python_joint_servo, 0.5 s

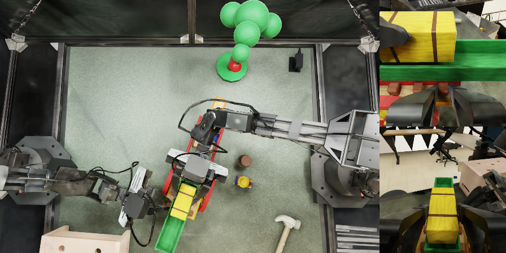R joints -17 24 9 73 77 -119, -66 11 170, -88 32 -35, 33 94 1, 41. L joints -8 0 56 24 -26 -14, -89 63 103, -30 -82 -49, -94 34 -1, 11. Camera 14 -3 861, 15 1 -99, 1 -100 0
right.servo_j([-0.295, 0.416, 0.163, 1.266, 1.337, -2.075])
right.gripper.move(0.041)
left.servo_j([-0.139, -0.008, 0.978, 0.422, -0.450, -0.243])
left.gripper.move(0.011)

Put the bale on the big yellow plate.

right.servo_j([-0.297, 0.441, 0.174, 1.276, 1.327, -2.109])
right.gripper.move(0.000)
left.gripper.move(0.000)
